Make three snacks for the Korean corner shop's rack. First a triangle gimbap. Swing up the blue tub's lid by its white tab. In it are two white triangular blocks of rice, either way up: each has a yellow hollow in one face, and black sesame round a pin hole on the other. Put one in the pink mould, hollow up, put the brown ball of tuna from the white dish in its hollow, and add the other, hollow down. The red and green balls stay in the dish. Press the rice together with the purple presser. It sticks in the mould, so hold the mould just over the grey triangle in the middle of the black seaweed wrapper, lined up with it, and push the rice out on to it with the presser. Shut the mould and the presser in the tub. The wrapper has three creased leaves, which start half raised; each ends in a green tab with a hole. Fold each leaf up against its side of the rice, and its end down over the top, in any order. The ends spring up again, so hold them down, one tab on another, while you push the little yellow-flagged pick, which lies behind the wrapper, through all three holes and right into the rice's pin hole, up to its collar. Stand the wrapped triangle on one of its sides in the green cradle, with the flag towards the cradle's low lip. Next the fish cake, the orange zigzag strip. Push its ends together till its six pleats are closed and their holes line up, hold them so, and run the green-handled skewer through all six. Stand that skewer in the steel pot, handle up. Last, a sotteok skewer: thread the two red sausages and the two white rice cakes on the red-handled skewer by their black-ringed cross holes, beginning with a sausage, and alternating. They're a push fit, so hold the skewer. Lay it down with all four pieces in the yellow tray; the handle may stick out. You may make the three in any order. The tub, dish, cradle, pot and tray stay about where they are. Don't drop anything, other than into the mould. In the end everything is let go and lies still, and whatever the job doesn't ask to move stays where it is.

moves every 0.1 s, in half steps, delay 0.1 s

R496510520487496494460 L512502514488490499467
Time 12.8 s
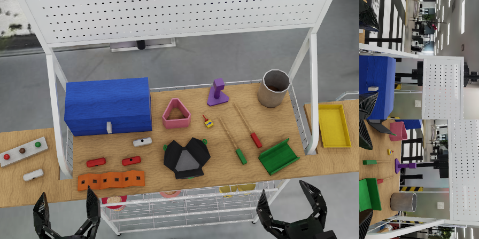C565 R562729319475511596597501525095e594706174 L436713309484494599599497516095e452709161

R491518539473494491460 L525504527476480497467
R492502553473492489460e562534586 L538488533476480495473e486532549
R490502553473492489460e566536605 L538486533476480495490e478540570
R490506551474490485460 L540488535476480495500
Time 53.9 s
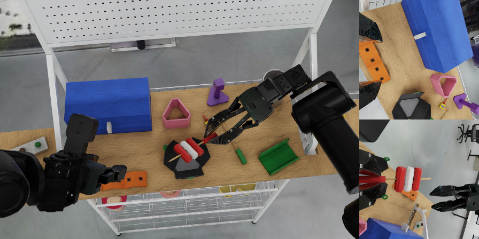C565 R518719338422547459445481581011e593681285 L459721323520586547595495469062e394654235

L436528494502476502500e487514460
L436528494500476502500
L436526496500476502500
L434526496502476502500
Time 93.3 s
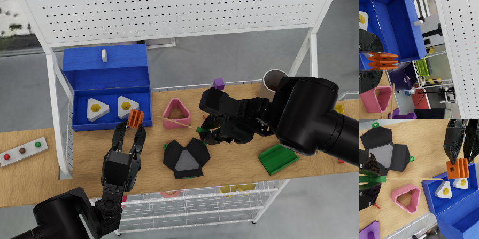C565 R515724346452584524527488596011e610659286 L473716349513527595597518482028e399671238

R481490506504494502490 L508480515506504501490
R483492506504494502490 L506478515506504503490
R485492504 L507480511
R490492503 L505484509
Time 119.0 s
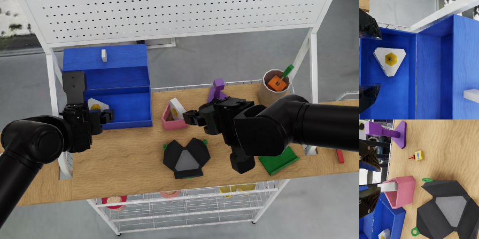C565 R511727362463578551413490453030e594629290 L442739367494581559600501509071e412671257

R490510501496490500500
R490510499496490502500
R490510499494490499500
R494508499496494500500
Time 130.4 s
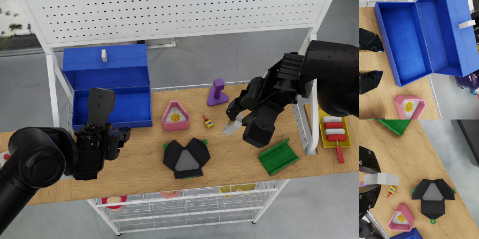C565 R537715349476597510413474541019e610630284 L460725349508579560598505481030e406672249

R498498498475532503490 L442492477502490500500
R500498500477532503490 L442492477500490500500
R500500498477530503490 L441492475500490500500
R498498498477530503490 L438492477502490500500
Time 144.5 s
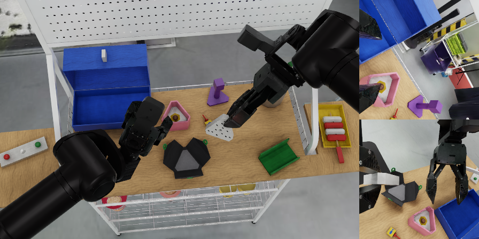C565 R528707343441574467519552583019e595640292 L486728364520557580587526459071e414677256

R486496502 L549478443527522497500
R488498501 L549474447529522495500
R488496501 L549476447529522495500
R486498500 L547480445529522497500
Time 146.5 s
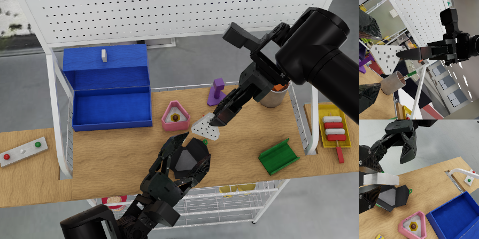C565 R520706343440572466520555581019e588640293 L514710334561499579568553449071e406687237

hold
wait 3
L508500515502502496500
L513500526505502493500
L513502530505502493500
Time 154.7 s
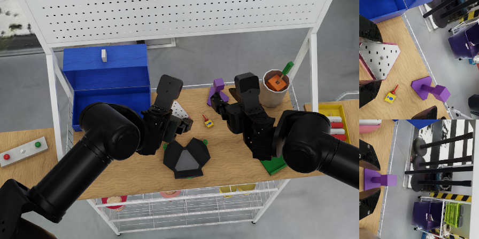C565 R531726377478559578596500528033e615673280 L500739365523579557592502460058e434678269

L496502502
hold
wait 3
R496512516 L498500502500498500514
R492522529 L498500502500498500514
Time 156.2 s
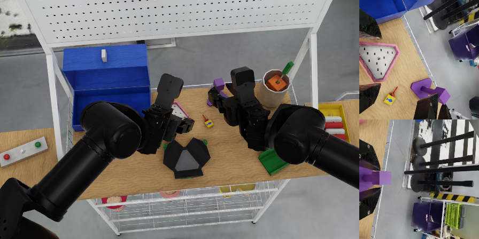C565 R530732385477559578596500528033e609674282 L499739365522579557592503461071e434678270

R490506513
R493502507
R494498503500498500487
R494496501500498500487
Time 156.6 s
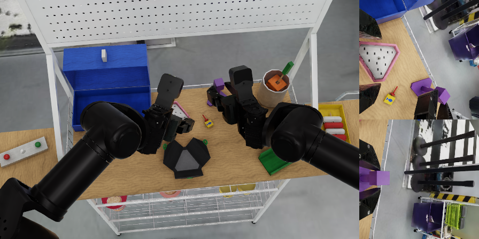C565 R529734387477559578596500528032e607675283 L500739365522579557592503461071e434678270

R494496501500498500479
R492496499500500500485
R494496499500500500486
R494498499500498502487
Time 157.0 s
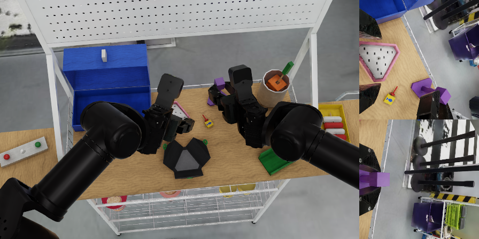C565 R529734387477559577596500528024e607675283 L500739365522579557592503461071e434678270

R496498500500498502487
hold
hold
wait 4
R495458495 L487468490
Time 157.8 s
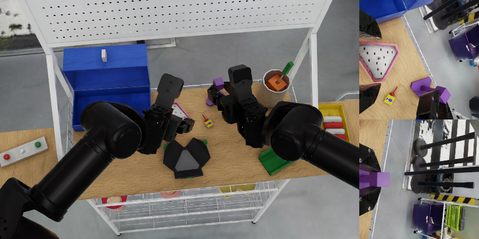C565 R529734387476559577596500529024e607674283 L500739365522579557592503461071e434677270

R487416492502502502490 L474434483502500498500
R465412486507502509490 L452446500506500497513
R451444470507500511490 L440482511508500497513
R450470462503500510490 L436504511506500497509
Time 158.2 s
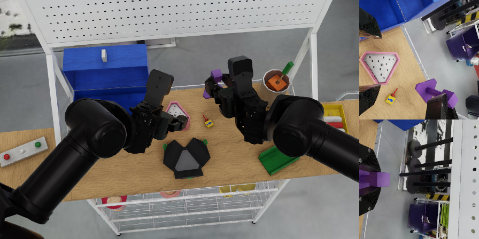C565 R525720384476556579596503527024e608671284 L493731364524578558592502461077e428675267

R446470461503502510490 L441508509506500497500
R440472461503504510490 L438508511506500497500
R437476458503502508490e474532499 L441510509506500497500
R439486458502506504490e462536501 L438508511506500497500
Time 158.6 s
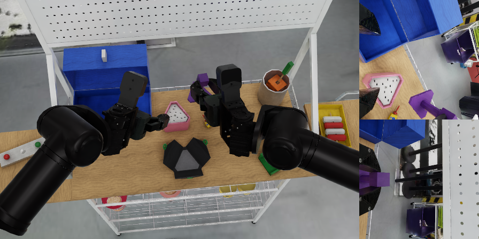C565 R515714377474552581596509525024e606674284 L481732367526574562592501461083e420675262

R442494461500510504490 L444510509506500497500
R446498463500510502490 L447508508e481510476
R463498475500508500490 L463508504502500498500
R470510478500504500490 L482502502
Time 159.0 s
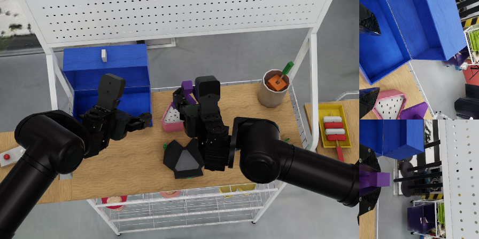C565 R505712370480552583598510518024e598679284 L471733369527571565592501460083e415676257

R480520485500504500490 L490502501
R484526486498504500490
R487520490
R491516491500504500490
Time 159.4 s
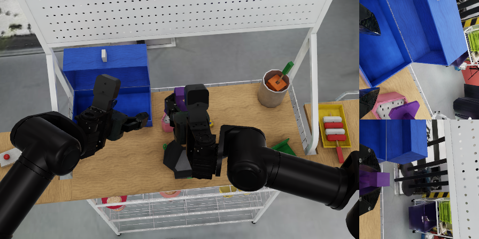C565 R501714368482552584598510515024e593682284 L469733369528571565592500461083e414677256

R491516491
R489516491
R491514493500502498490
R493512493
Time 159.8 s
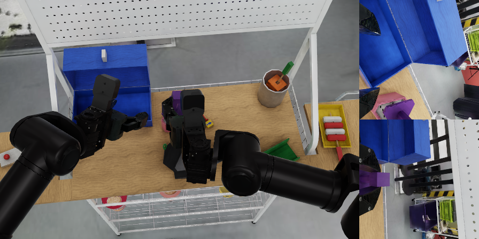C565 R499716366483551584599510513024e592684284 L469733369528571565592500461083e414677256

R493510495
R498506500
R498504498
R498504498
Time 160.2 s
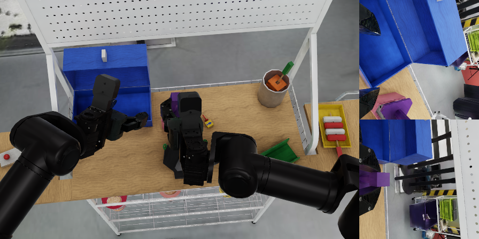C565 R499718366484551584599510513024e590684284 L469733369528571565592500461083e414677256

R498504498
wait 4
R504504500
R506510499
R506510499
R506512499
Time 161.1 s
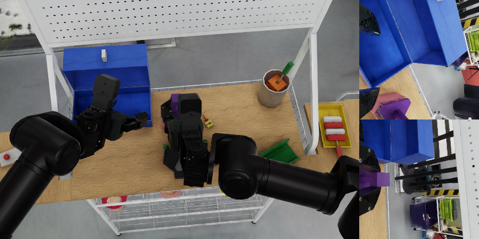C565 R499719365484551584599510513023e591685283 L469733369528571565592500461083e414677256

R504510498
R506508499
R506502499
R506500497
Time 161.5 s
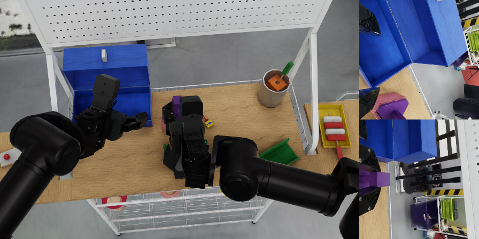C565 R500721365484551584599510513023e591686283 L469733369528571565592500461083e414677256

R506500497
R504502498498500498490
R502502502497500496490
R498502504497500494490
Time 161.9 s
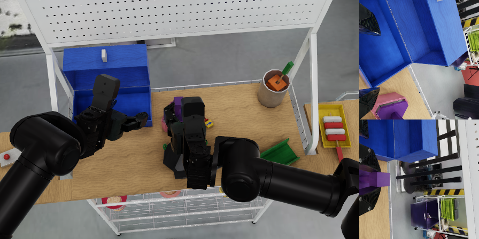C565 R500721365485552584599509513023e592685283 L469733369528571565592500461083e414677256

R498502504497500492490
R496502502495500491490
R496502503495500489490
R495502505495500489490
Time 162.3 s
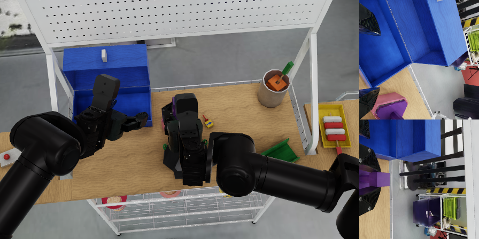C565 R499722365488555582599504513023e589684284 L469733369528571565592500461083e414677256

R496502503495500489490
R500500504497500494490
R500500502
hold
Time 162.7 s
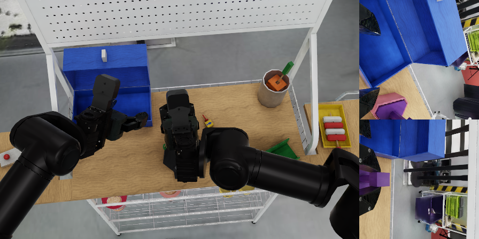C565 R499722365491558581599498513023e586682286 L469733369528571565592500461083e414677256

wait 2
R502508500
R502518500
R504532498
R505544493
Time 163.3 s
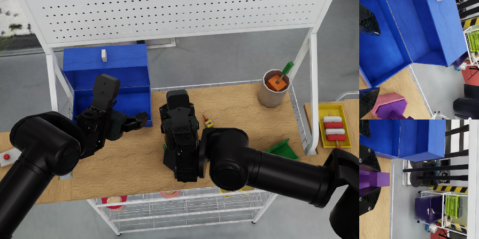C565 R498723366490557582599499513024e586682286 L469733369528571565592500461083e414677256

R507548489
R507542489
R508540487495500495490
R508540487493500495490
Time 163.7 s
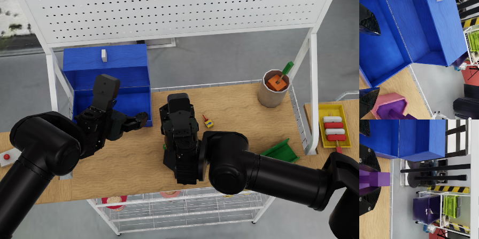C565 R498724366490555583599500512024e586684285 L469733369528571565592500461083e414677256

R507518491493500495490
R505498495493500495490
R504498497494500497518
R504500500498500500518
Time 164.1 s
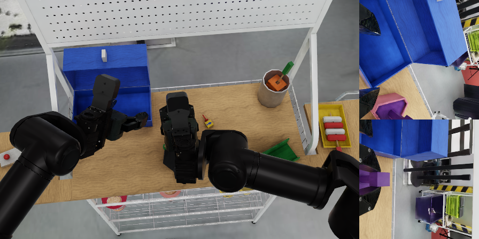C565 R499725366491558581599498512024e586683285 L469733369528571565592500461083e414677256

R505476476500500500516
R508452451500500500507
R509448439500486500460
R519456442498474500460
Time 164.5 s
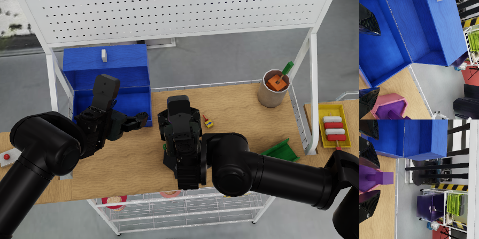C565 R500720359491559580599498513036e589682285 L469733369528571565592500461083e414677256

R520470464498480500468
R515478472498474500487
R520490468496464498500
R535486474496464498500
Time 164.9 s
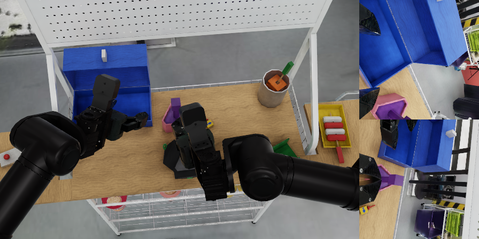C565 R504716350476561575594497533000e601677284 L469733369528571565592500461083e414677256

R528486469496462498500
R532486472496462498500
R532488470496462498500
R532488472498464498500
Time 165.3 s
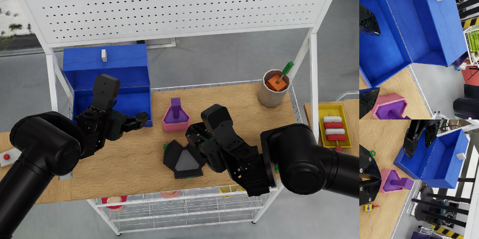C565 R509714344457565563581498558000e616670280 L469733369528571565592500461083e414677256

R530490471496464498500
R532490472497462496500
R533488474497462496500
R531490474496466498500
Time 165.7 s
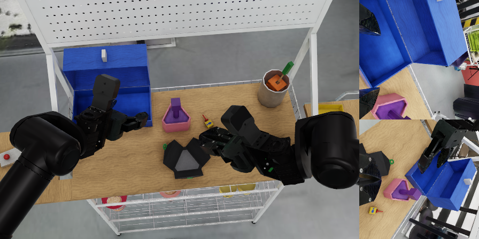C565 R515713337443568546561498579000e626663275 L469733369528571565592500461083e414677256

R527490479498474498500
R520494480498478498500
R511496489498488500500
R511498491498490498500
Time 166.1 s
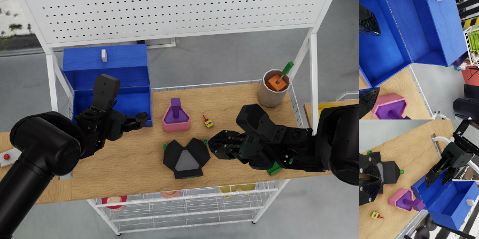C565 R520712333436569533546499589000e630659271 L469733369528571565592500461083e414677256

R511498489498488498500
R515496492500488500500
R513498491498488500500
R511498489498488498500
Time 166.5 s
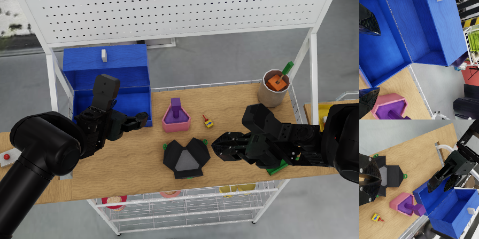C565 R522712330434570527538500593000e632658270 L469733369528571565592500461083e414677256

R511498491498490498500
R511498495e505506495
R506500501
hold
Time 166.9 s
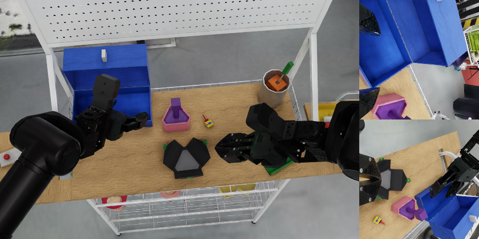C565 R523711329433571522532501595000e633657269 L469733369528571565592500461083e414677256

hold
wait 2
L527500491
L557502481
L580504473
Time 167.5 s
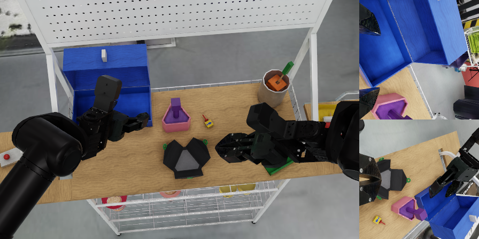C565 R523711329433571522532501595000e633658269 L471734368527571566592501462083e414677256

L554502482
L550500484
L561500481
L580502473
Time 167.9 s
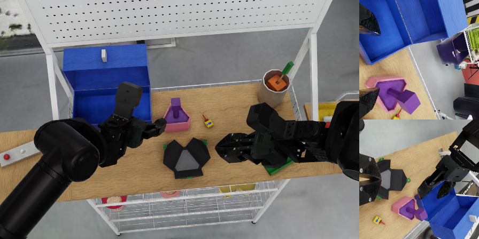C565 R523711329433571522532501595000e633658269 L483734364527571566592501462083e418681257

L554502482
L545510497
L544518505
L546522503e537524510
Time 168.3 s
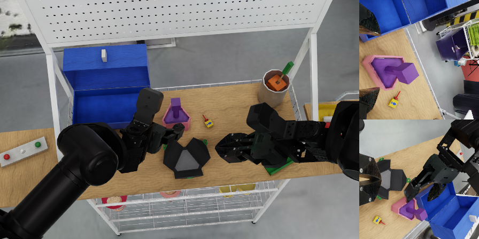C565 R523711329433571522532501595000e633658269 L494736361528570565592500461083e423684259

L528516503e526520505
L515514510
L506514517
L506514515
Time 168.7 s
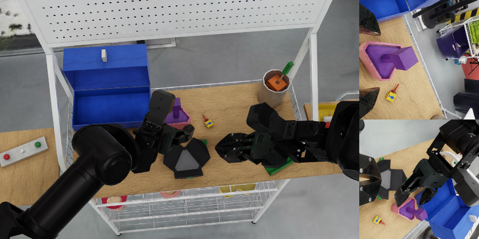C565 R523711329433571522532501595000e633658269 L499740363528571565592500461083e428687261

L507510513
L507508513
L507508511
L507506511
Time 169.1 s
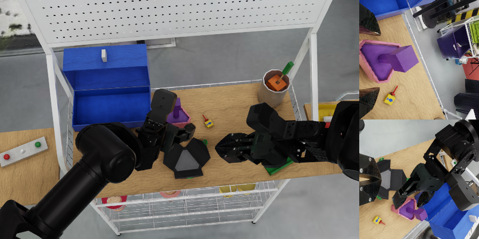C565 R523711329433571522532501595000e633658269 L500743365528571565592500461083e430687262

L507506511
L505502509500500500482
L503498504500500500482
L502496502500500500473
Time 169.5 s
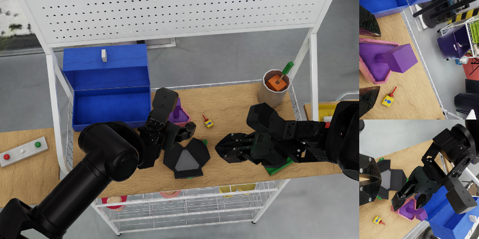C565 R523711329433571522532501595000e633658269 L501744366528571565592500461075e431688263

L502496500500500500482
L502496500500500500483
L502496502500500500483
L502498502
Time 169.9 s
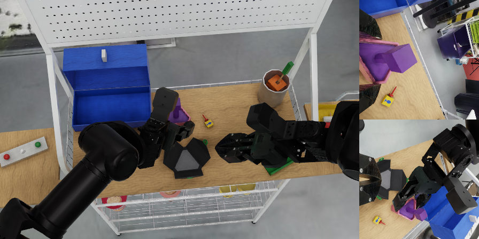C565 R523711329433571522532501595000e633658269 L501744366527571565592500461071e431687263

hold
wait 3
R500500498 L502468500
R502500496 L502438498
R502500496 L500426504
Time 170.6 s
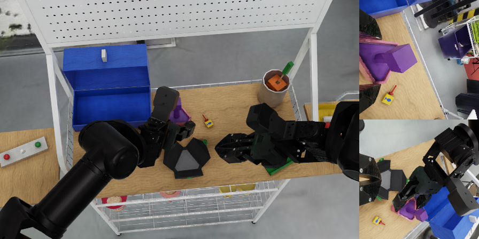C565 R523711329433571522532501595000e633658269 L501741366527572564592500461071e431687263

L500444480
L508458453502498500490
R504500502 L514470451
R504500502 L515486445
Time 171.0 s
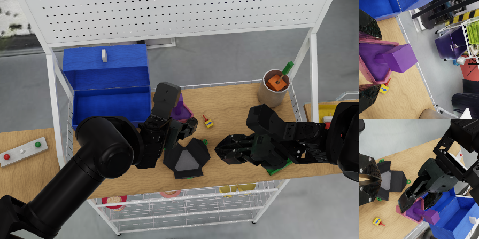C565 R523711328433571522532501595000e633658269 L503729361527571565592500462071e429685263

L512496437500498500490
L516502435e497536471
L518500436500498500490e501536472
L518500438
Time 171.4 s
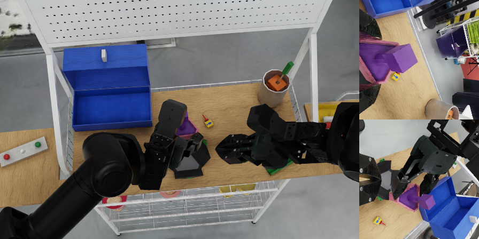C565 R524711328433571522532501595000e633658269 L505728349526571566593500463071e427690258

L519500442
L506500464500498500490
L505514478
L502526486
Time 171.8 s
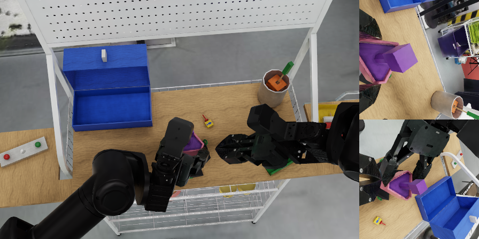C565 R524711328433571522532501595000e633658269 L508728340525570566593500464071e427694254

L500530486
L499524490
L499520492
L499518492
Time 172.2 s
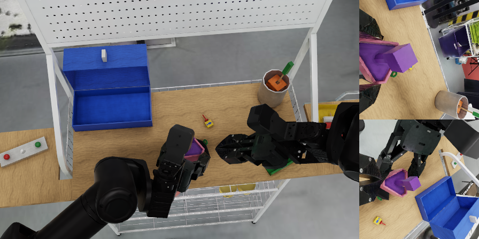C565 R524711328433571522532501595000e633658269 L509732338525570566593500464071e426697252

L499518492
L499518492
L501518492
L499510494
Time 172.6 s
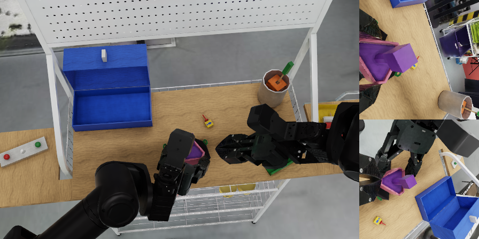C565 R524711328433571522532501595000e633658269 L509735337525570566593500464071e426698251

L498506496
hold
L498504498
hold
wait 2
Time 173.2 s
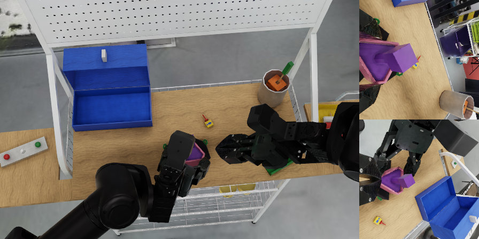C565 R524711328433571522532501595000e633658269 L509736336525571566593500464071e426698250

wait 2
R477504507 L498518500
R454508517 L494534499500504498490
R440510515 L494534497
R443510519498498502500 L492520499
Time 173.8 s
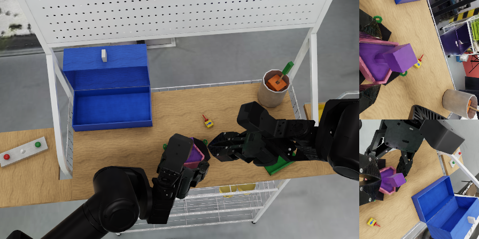C565 R518712331433571522533501595000e628659273 L509740336527570566593499463071e425699248

R443508519 L500506500
R443508519
R466504512
R489510505
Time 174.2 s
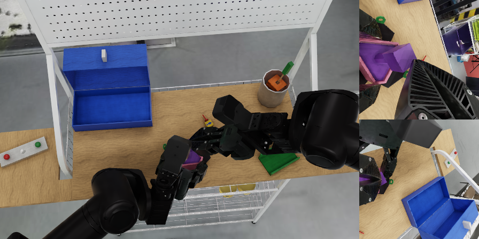C565 R507714334432570521532502595000e620662280 L508742336527570566593499463071e425699248

R502518502
R498524496
R498526496
R500524498 L500490500
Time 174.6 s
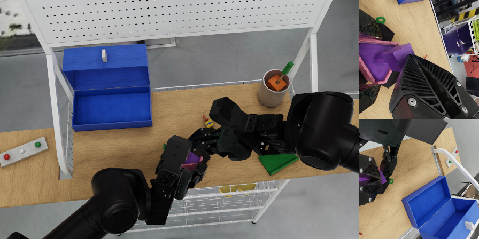C565 R506717335432570522532502595000e619663280 L508742336527570566593499463071e425699248

R500526496 L500480500
R500518496e496518498 L502472502
R505518495e496514498 L502474502
R505518493 L504474502
